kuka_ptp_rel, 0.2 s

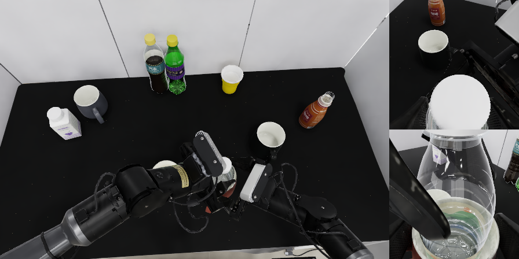R joints 15 62 -26 -79 -39 62, 236 -95 185, 52 80 -31, 84 -54 -1, 82. L joints -58 92 -81 -11 36 17, 235 -95 234, 29 -70 -65, -92 -39 0, 55. Camera 88 -27 757, 43 -2 -90, -5 -100 0

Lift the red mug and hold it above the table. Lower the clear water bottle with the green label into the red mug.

R: PTP_REL {A1 0.16, A2 -0.24, A3 0.21, A4 0.64, A5 -0.21, A6 -0.13}
R: GRIP(41.4)
L: PTP_REL {A1 -0.10, A2 0.10, A3 -0.64, A4 0.23, A5 0.54, A6 -0.31}
L: GRIP(13.9)
